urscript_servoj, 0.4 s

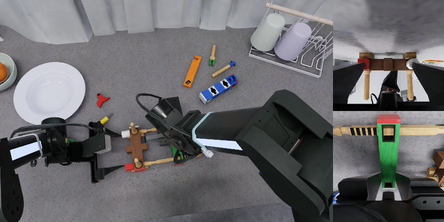R joints 30 124 62 -10 13 35, 364 -83 40, 33 -4 -94, 12 99 0, 26. L joints -1 141 77 -29 60 97, 360 86 31, -10 -86 -51, 99 -12 1, 88. Camera 157 6 756, 36 -11 -92, -29 -96 1
servoj([0.5259, 2.1677, 1.0849, -0.1780, 0.2185, 0.6133]) # right
rq_move(181) # right
servoj([-0.0094, 2.4548, 1.3473, -0.5116, 1.0405, 1.7008]) # left
rq_move(3) # left

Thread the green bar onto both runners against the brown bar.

servoj([0.5554, 2.1892, 1.1238, -0.2012, 0.2239, 0.6511]) # right
rq_move(255) # right
rq_move(0) # left
